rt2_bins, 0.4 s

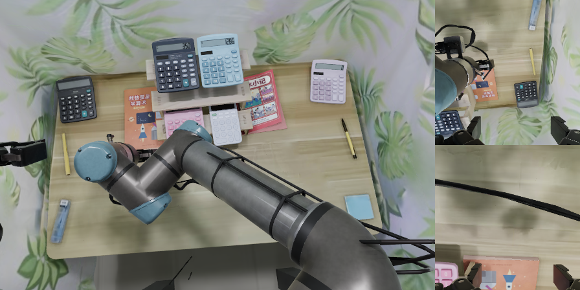R 452 243 94, 31 1 -95, -4 100 0, 88. L 389 365 419, 48 1 -88, 6 100 4, 87. Camera 192 27 922, 31 -3 -95, -9 -100 0

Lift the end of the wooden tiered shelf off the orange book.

0 128 128 128 128 128 128 0 180 97 113 141 149 66 1
